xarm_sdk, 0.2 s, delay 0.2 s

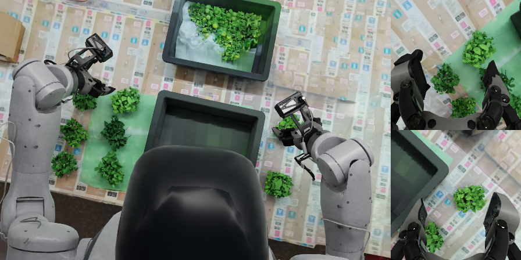R 365 -230 173, 47 38 -80, 61 -80 -2, 84. L 432 286 160, 36 -32 -88, -66 -75 1, 80. Camera 136 -7 1276, 16 2 -99, 11 -99 0
right.set_servo_cartesian([365.5, -229.6, 173.1, -178.5, -37.1, 36.3])
right.set_gripper_position(595)
left.set_servo_cartesian([432.0, 286.3, 159.6, 179.5, -28.6, -41.1])
left.set_gripper_position(563)

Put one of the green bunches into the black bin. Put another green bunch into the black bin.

right.set_servo_cartesian([303.7, -237.3, 140.5, -179.7, -20.3, 59.7])
right.set_gripper_position(591)
left.set_servo_cartesian([418.4, 254.0, 116.0, 180.4, -8.3, -60.9])
left.set_gripper_position(558)
